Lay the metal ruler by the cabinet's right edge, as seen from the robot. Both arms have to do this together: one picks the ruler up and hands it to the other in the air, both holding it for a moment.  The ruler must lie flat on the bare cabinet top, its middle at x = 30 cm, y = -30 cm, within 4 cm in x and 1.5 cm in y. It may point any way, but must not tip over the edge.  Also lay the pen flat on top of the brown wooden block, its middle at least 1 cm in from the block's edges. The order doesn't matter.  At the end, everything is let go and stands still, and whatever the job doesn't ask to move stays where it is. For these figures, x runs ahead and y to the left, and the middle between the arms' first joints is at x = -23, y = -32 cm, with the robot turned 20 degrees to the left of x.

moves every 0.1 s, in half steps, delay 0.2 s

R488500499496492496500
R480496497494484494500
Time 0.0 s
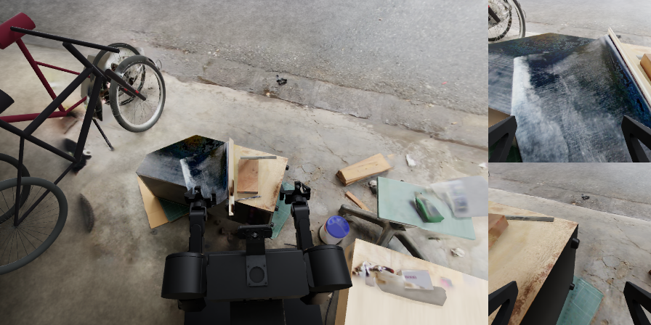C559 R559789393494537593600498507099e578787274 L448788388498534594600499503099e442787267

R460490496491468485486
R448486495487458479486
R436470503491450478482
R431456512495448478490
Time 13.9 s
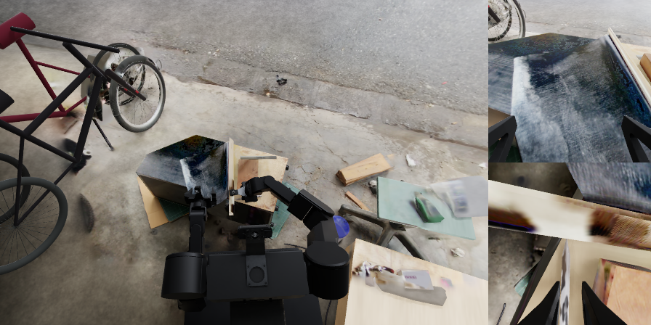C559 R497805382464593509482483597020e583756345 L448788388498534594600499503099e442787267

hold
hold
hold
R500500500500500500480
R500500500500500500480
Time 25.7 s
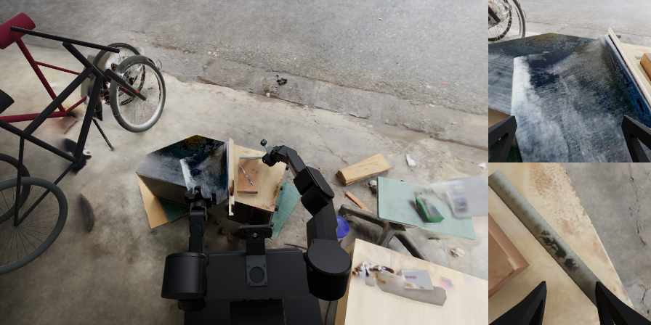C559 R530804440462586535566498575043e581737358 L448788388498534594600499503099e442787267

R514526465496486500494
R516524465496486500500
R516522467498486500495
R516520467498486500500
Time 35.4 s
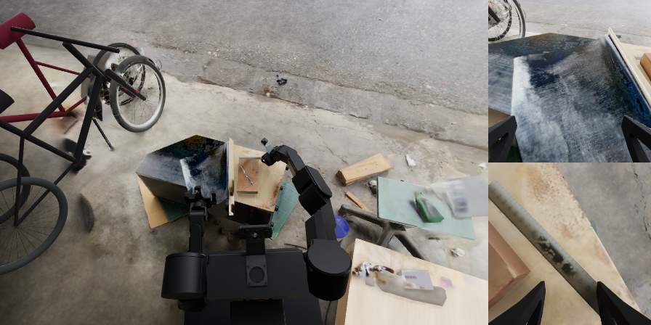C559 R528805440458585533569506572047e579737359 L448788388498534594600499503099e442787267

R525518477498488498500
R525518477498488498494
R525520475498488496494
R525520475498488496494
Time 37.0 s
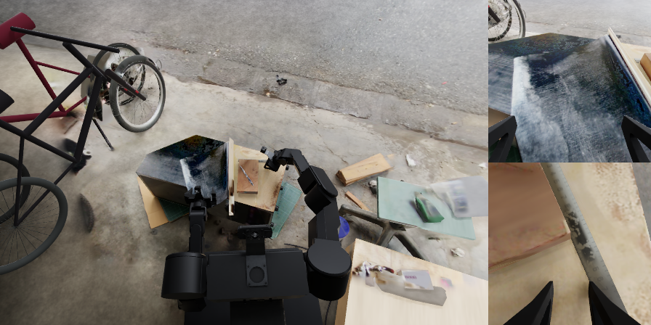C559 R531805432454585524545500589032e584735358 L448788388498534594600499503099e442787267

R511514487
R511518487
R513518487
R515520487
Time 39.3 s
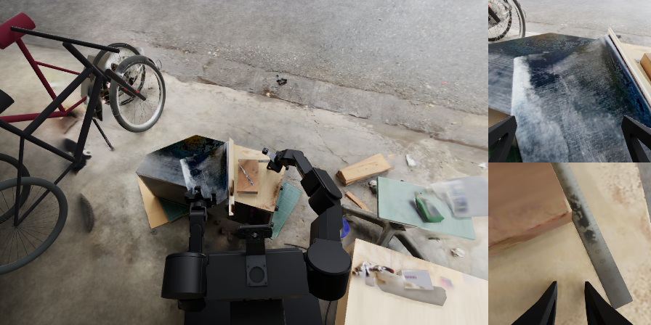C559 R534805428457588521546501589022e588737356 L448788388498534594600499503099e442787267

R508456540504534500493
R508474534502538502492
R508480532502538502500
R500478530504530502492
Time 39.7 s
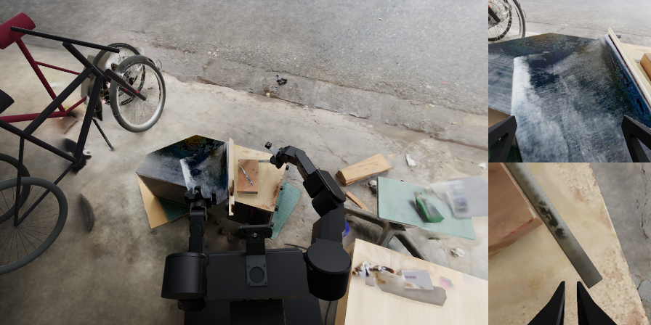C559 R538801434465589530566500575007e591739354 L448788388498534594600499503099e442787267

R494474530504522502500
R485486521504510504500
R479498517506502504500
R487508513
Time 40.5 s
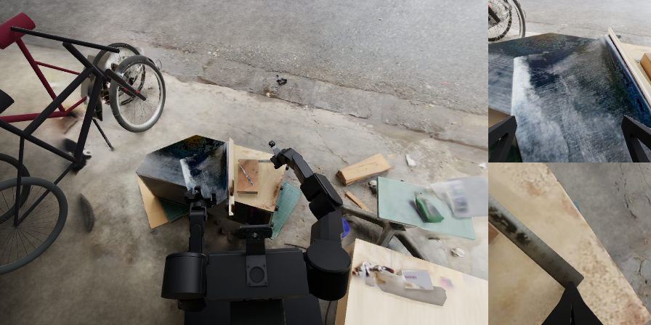C559 R541805437472588537578499562000e589742353 L448788388498534594600499503099e442787267

R491500510
R491502510
R491506510
R494506508
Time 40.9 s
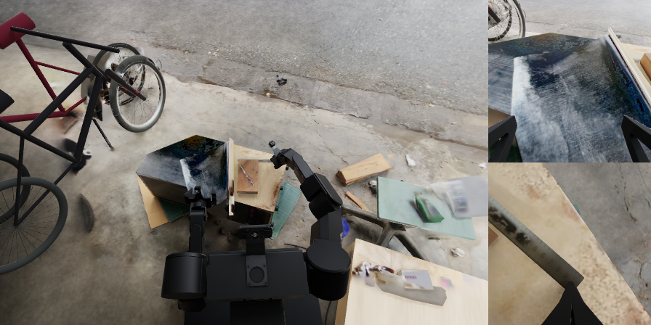C559 R540806438470587538578499562000e589742353 L448788388498534594600499503099e442787267

R496506506
R496506506
R496506506
R496506506
R496504506
R496504506
R496504506
R496504506
R496504506
R496504506
R496504506
R496504506
R496490506
R496476506
R489466511
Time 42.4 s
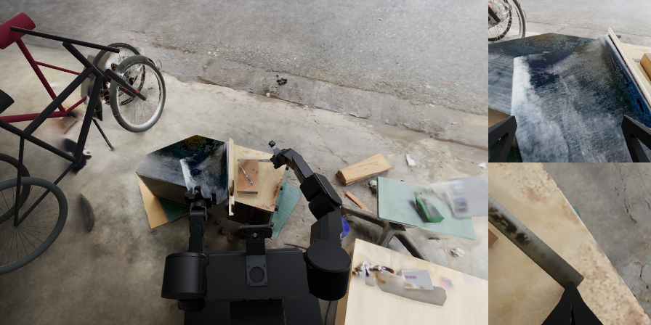C559 R540806438470587539579499562000e589742353 L448788388498534594600499503099e442787267

R485458523
R482460531
R480462535
R480468535
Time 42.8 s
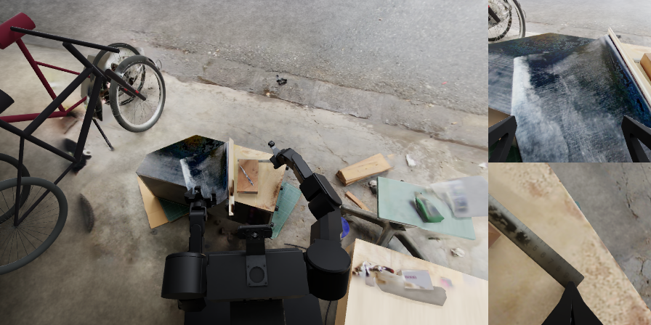C559 R540806437472589536579500562000e588742353 L448788388498534594600499503099e442787267

R484476531
R489482527
R491486526
R493490522
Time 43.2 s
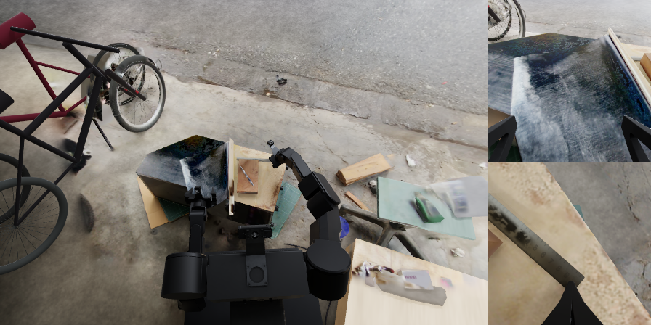C559 R538806439470588537578501562000e586742354 L448788388498534594600499503099e442787267

R495494520
R497498516
R497500514
R499504512
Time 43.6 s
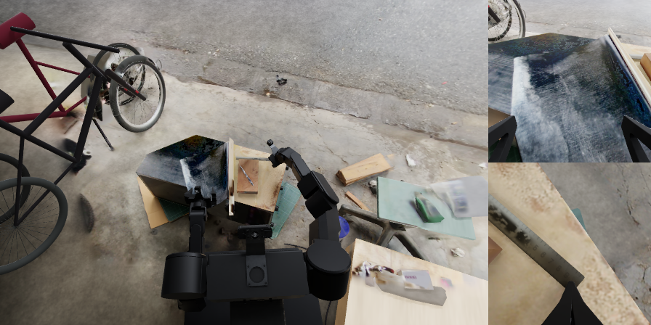C559 R537806440469587538578501562000e585741355 L448788388498534594600499503099e442787267

R499508510
R500508508498500494500
R502508506496500494500
R502506506496500494500
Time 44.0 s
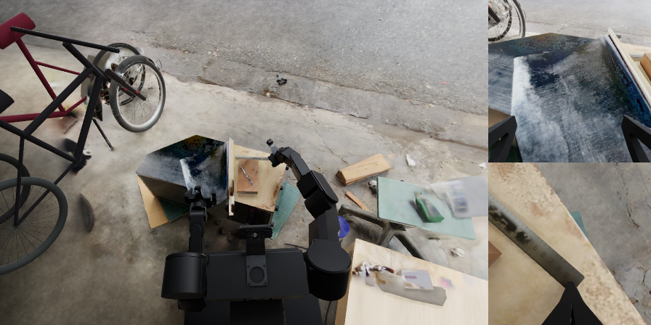C559 R537806441468586539578501562000e585741355 L448788388498534594600499503099e442787267

R502506506496502494500
R502506506498502494500
R502506506498500494500
R502506504498500494500
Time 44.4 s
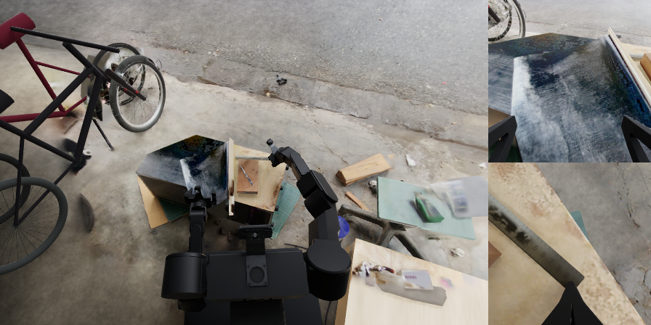C559 R537806441468587538578501563000e584741355 L448788388498534594600499503099e442787267

R504506504496502492500
R502506504496500492500
R502506504498500494500
R502506504498500494500
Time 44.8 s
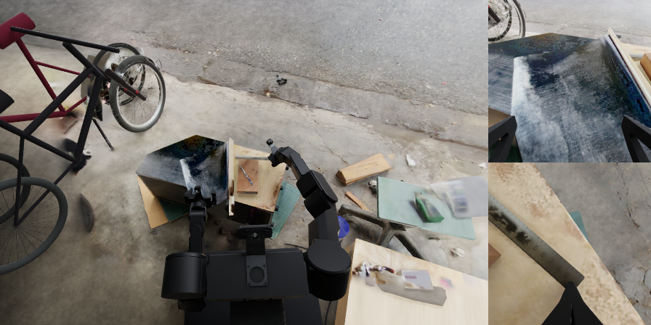C559 R537806441468587539578501562000e584741355 L448788388498534594600499503099e442787267

R504506504498500494500
R504506504498500494500
R504508500496502492500
R506512498494506492500
R504512494494506492500
R506512492494506494500
R509512486492508494500
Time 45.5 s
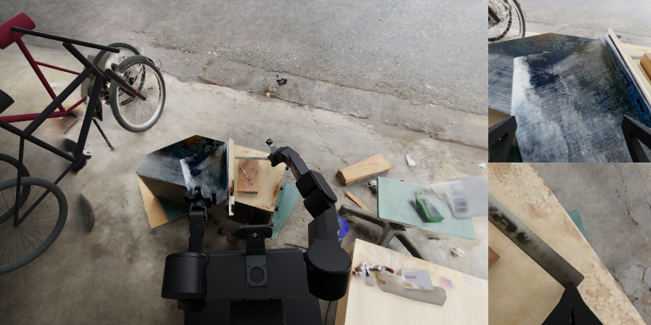C559 R537806441471588538580500560000e584741355 L448788388498534594600499503099e442787267

R507512480492510494500
R505514478492512496500
R507514478492512498500
R509514476490512497500
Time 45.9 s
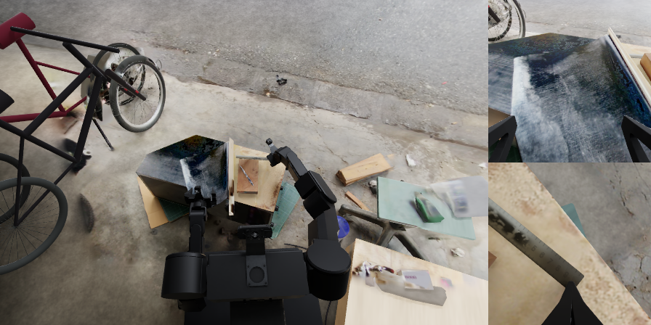C559 R537806439478590537585498553000e584743354 L448788388498534594600499503099e442787267

R511514477490512495500
R511514479490512497500
R513514479490512497500
R515510481492512498500
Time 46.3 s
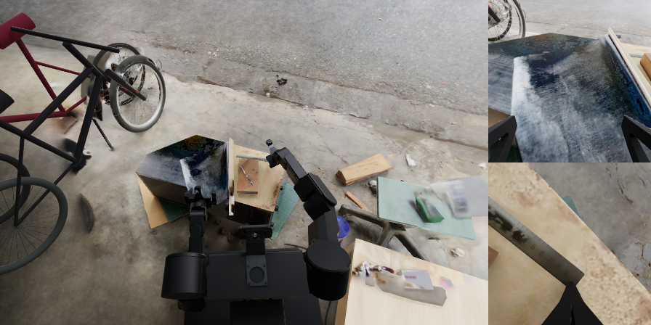C559 R538806436483592534589499546000e584745353 L448788388498534594600499503099e442787267

R513508481492512498500
R515508481492512498500
R513508483492512498500
R515508483490514497500
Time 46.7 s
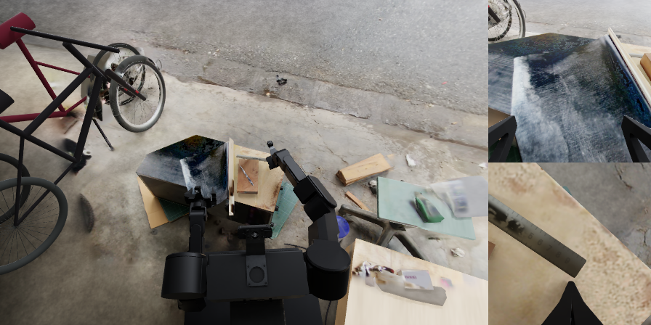C559 R539806433487594532592499540000e585746352 L448788388498534594600499503099e442787267

R515508483490514495500
R513508483492512498500
R509508482492512498500
R509508482490512497500
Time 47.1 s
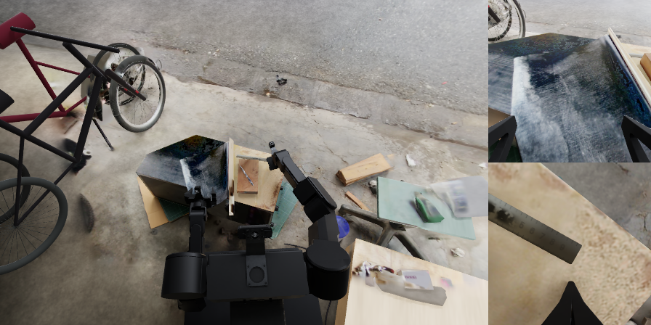C559 R540806431491595528595499531000e585748351 L448788388498534594600499503099e442787267

R509508482490512497500
R507506484492512498500
R505506484494510500500
R503506486494508500500
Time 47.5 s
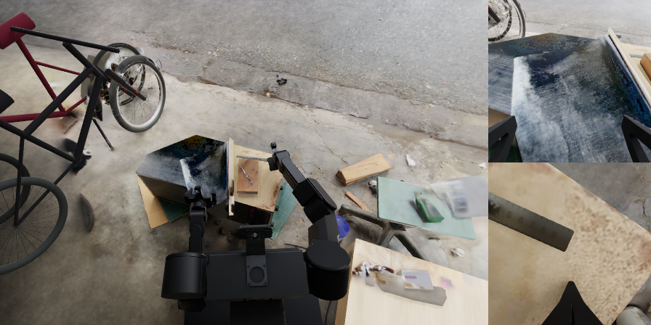C559 R542806428495597524597499523000e585749350 L448788388498534594600499503099e442787267

R501504488494506500500
R500504492
R500504496
R498504498
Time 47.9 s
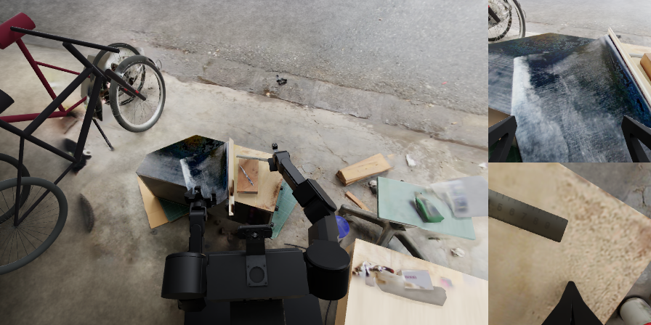C559 R543806426497597522598499519000e585749350 L448788388498534594600499503099e442787267

R498504498
R500504498
R502504498
R502504498
R502504498
R502504498
R502504498
R502504498
R502504498
R502504498
R502486498
R502466498
R496438508504496500500
R493412520510492503500
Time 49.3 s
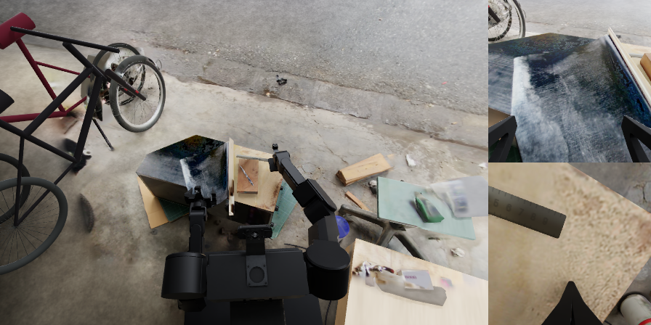C559 R543806424498598518598499517000e585749349 L448788388498534594600499503099e442787267

R479414547522482507500
R468422570532472510500
R468430580534468510500e504448532
R471432591536466510500e498442538
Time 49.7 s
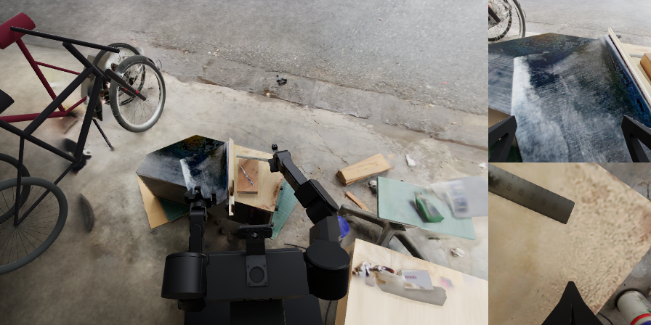C559 R541804424492598520596502529000e587748349 L448788388498534594600499503099e442787267

R485422601538470504500
R484416603536474506500
R483428585528480503500
R484438573522488501500
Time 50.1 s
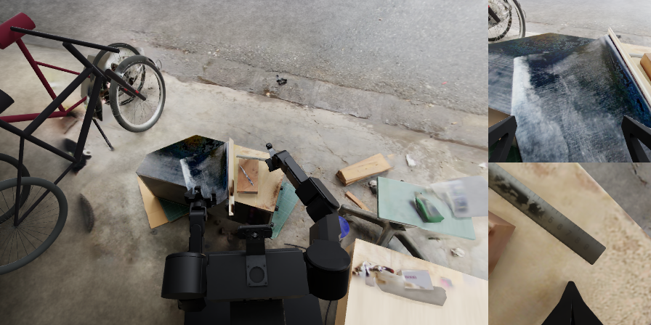C559 R536806432478593530586504550000e587746351 L448788388498534594600499503099e442787267

R483448559520494501500
R485458549516498499500
R500500500500500500500
R500500500500500500500
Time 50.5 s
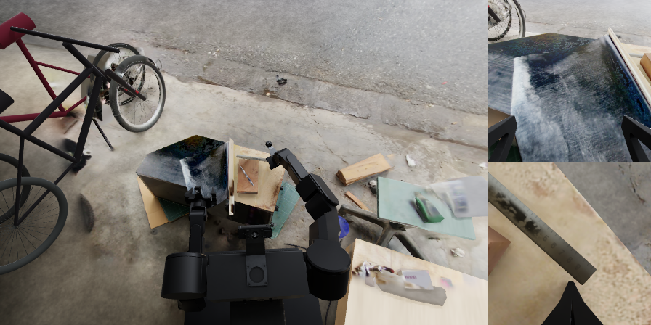C559 R536806435476591532584503554000e586744353 L448788388498534594600499503099e442787267

R500498506
R504500506
R504500506
R504500506
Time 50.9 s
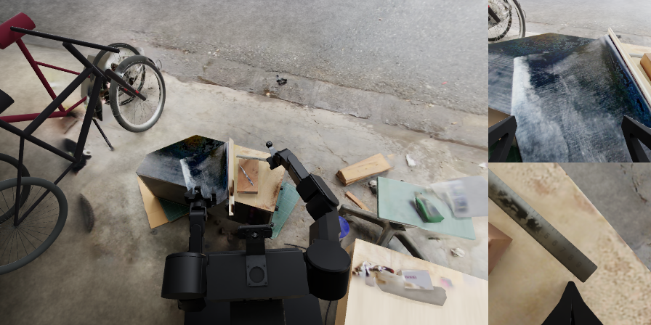C559 R536806434475592531585505553000e586745352 L448788388498534594600499503099e442787267

R504500506
R504500506
R504500506
R504486506508502494500
R504474506513504491500
R494460504516500497500
R494446508518496503500
R491442524524494507500
R484438539527492511500
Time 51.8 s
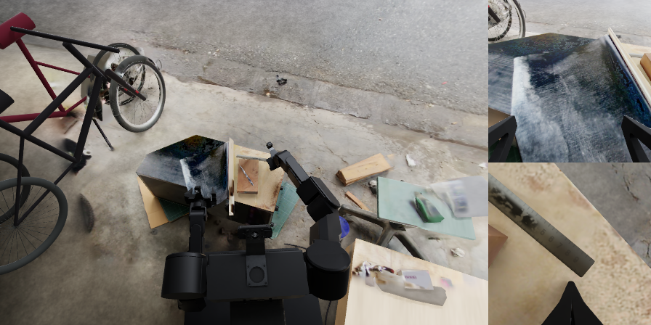C559 R538806432479591536587500550000e588746351 L448788388498534594600499503099e442787267

R482448543525492511500
R488458545523494511500
R494468542516498507500
R496472540510498503500
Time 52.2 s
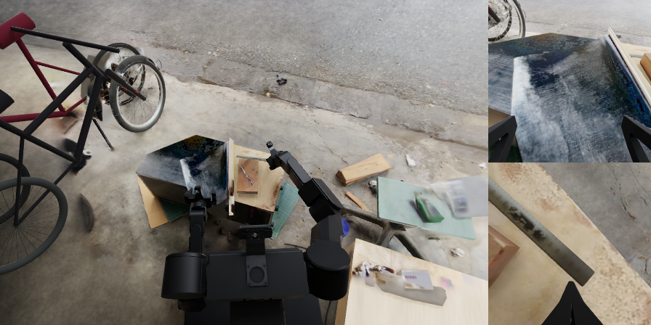C559 R535803436471584546584500554000e590747350 L448788388498534594600499503099e442787267

R488468535510498501500
R484466533510498501500
R484464529508498500500
R489464527506498498500
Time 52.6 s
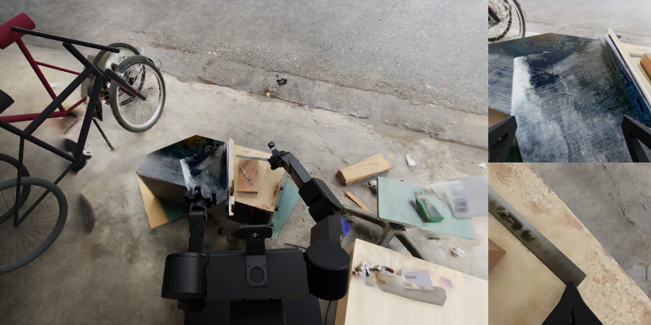C559 R537805438469583547584500554000e589747350 L448788388498534594600499503099e442787267

R487464527506498498500
R489464527506498498500
R489464527506498498500
R489464525506498498500
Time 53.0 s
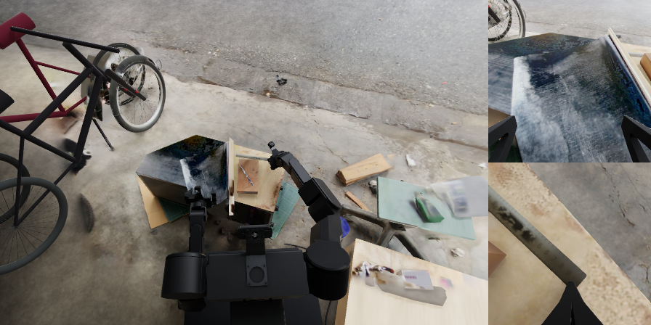C559 R536806438469583547584501554000e589747350 L448788388498534594600499503099e442787267

R489464525506498498500
R489464525506498498500
R489464525506498498500
R489462525508498498500
R489464525508498498500
R489464525506498498500
R489464525506498498500
R500500500500500500500
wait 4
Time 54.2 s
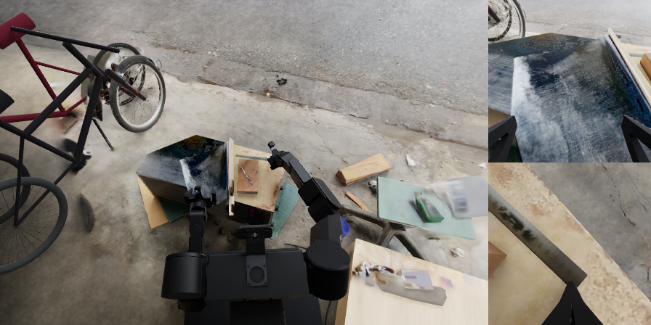C559 R536806438469583547584501554000e589747350 L448788388498534594600499503099e442787267

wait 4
R498484502
R498470502
R496456504
R496442508506498502500
R493430514510498503500
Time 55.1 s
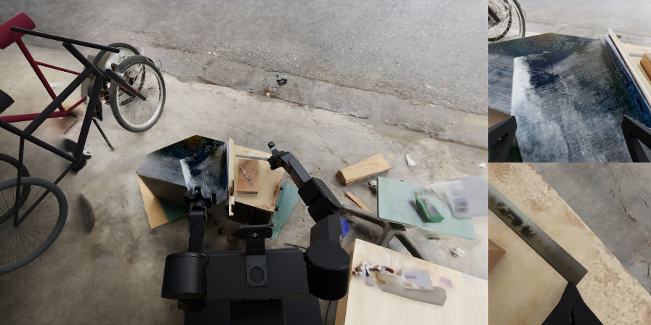C559 R537806436471585544585502553000e589747350 L448788388498534594600499503099e442787267

R487420519510496505500
R485432519510496505500
R491438526512498505500
R493442528512498505500
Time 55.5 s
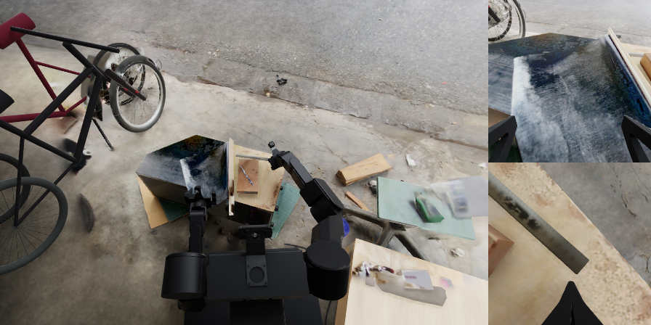C559 R537803435471586542585502553000e591746349 L448788388498534594600499503099e442787267

R495442528512498505500
R495442528512500505500
R495444528512500505500
R495450526510498503500
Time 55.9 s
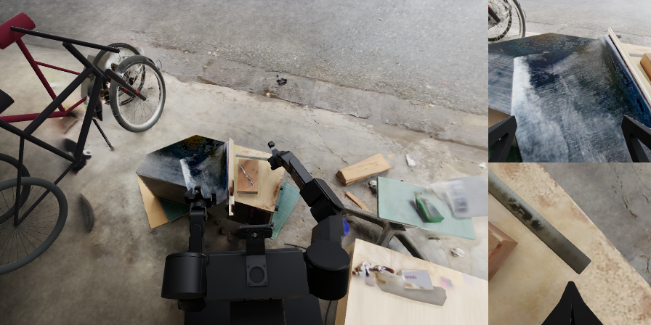C559 R537802435471585543585502553000e591746349 L448788388498534594600499503099e442787267

R497460520508498500500
R497464520508500500500
R499466520508500500500
R497472518
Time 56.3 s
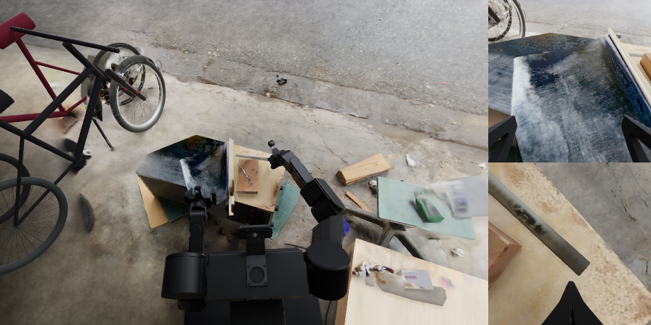C559 R536799436470584544584502554000e592746349 L448788388498534594600499503099e442787267

R499482512
R500494504
hold
hold
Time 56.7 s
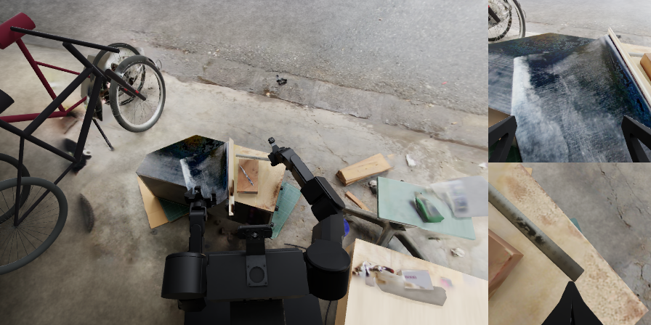C559 R536796438470583546584501554000e592745350 L448788388498534594600499503099e442787267

R493510510
R487520519502498500500
R485532523
R477538517500498498500
R482536507
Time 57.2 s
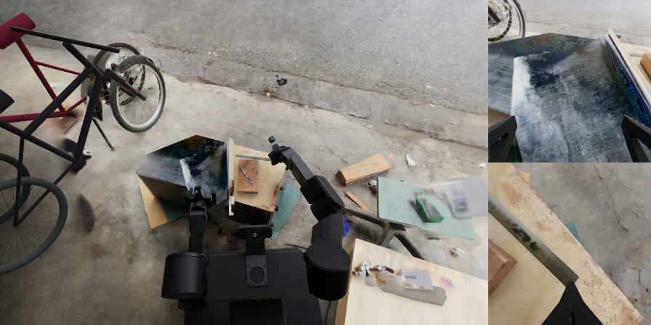C559 R536797442469581549584500554000e590744351 L448788388498534594600499503099e442787267

R492534498
R496530498
R492522498
R488522495
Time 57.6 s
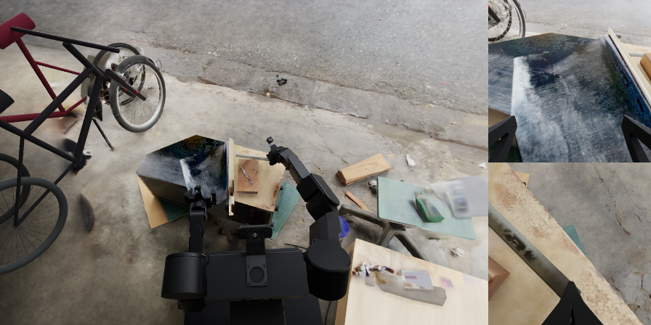C559 R535802443469581550584499554000e586744353 L448788388498534594600499503099e442787267

R488522495
R488522495
R490522495
R488522493
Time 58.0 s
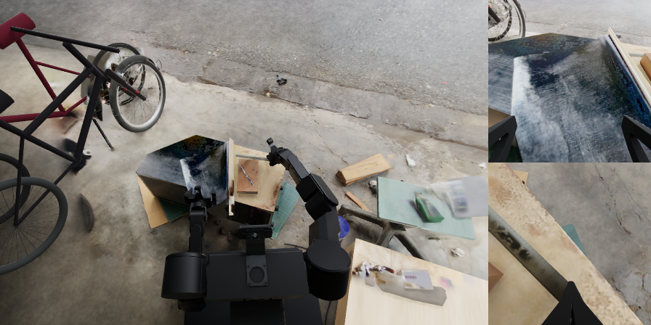C559 R535804443469581550584499554000e585744353 L448788388498534594600499503099e442787267

R490520493
R488522493
R488520493
R488518491
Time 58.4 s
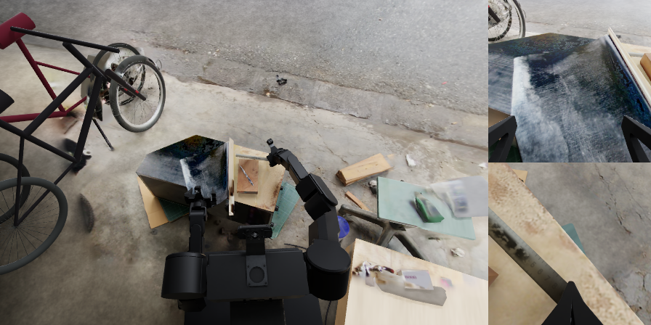C559 R535805444469581550584499554000e585744353 L448788388498534594600499503099e442787267

R488518491
R488518491
R488518491
R489518489
R491518489
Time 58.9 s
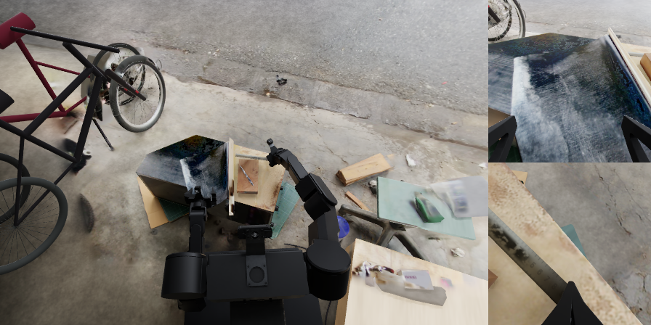C559 R535805444469581550584499554000e584744354 L448788388498534594600499503099e442787267

R493516490
R495516490
R495516490
R497516490
R497516490
R497516490
R497516490
R497516490
R497516490
R497516490
R499516488494502498500
R499518484492504498500
R501518480490506495500
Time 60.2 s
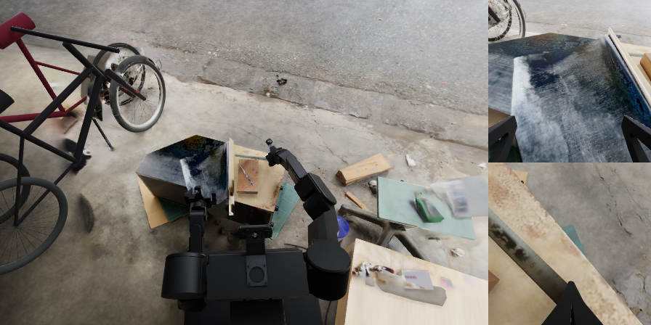C559 R534805444470581550584498554000e583744354 L448788388498534594600499503099e442787267

R503518476488508495500
R505516474488510497500
R505516472488512497500
R506518470486512497500
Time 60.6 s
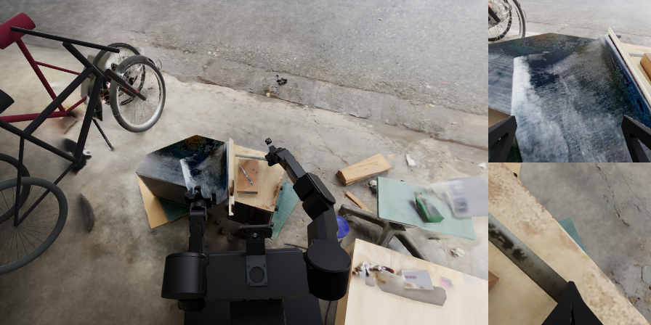C559 R536805442478586546588497548000e583744354 L448788388498534594600499503099e442787267

R502522466486510499500
R500524466486512499500
R498524464486512501500
R496526462486510501500
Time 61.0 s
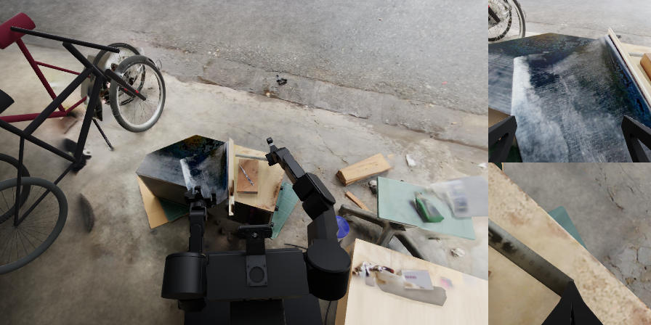C559 R538805441486590542591496540000e582744354 L448788388498534594600499503099e442787267

R498528462486510501500
R498530462486512501500
R498532460484512503500
R498532458484510503500
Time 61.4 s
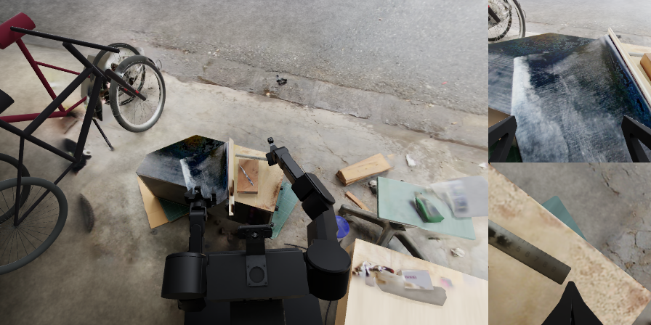C559 R540804438492593536594496533000e582744354 L448788388498534594600499503099e442787267

R500534460484512503500
R498534466488508503500
R496534466488508503500
R502534462484512503500
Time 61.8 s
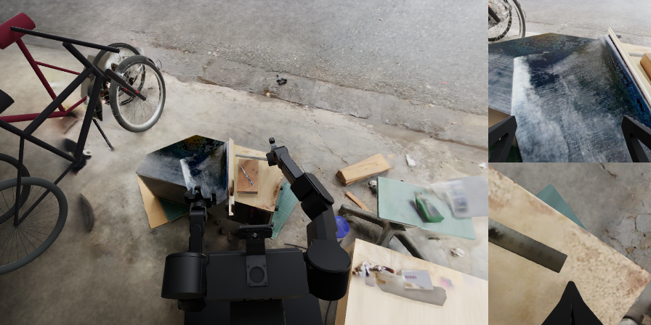C559 R540804436495595531596496527000e581744354 L448788388498534594600499503099e442787267

R502532466488508503500
R499530472492504504500
R500530470490506503500
R499530472492504504500
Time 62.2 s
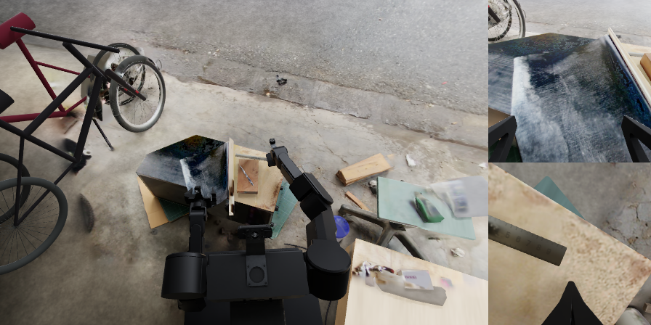C559 R541804434498597526598496522000e580744355 L448788388498534594600499503099e442787267

R495530476494502506500
R497530476494502504500
R497528476496502504500
R497528478496500504500
R497530476494500504500
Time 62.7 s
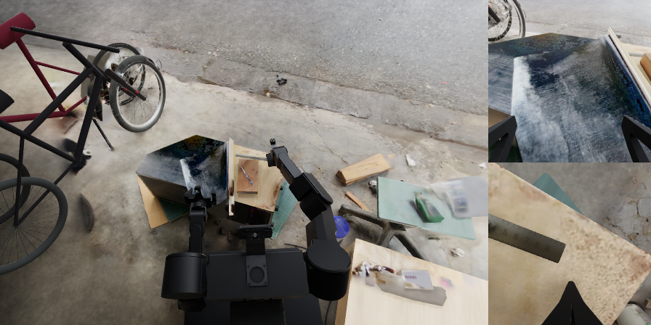C559 R541805433498597525598497520000e580744354 L448788388498534594600499503099e442787267

R501528478494502504500
R501520484
R501514490
R503514490
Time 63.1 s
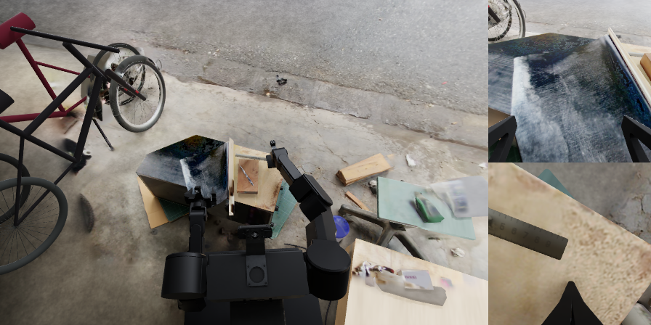C559 R541806431497597523598499519000e580746354 L448788388498534594600499503099e442787267

R503512490
R503512490
R502512492
R502512492
R502510492
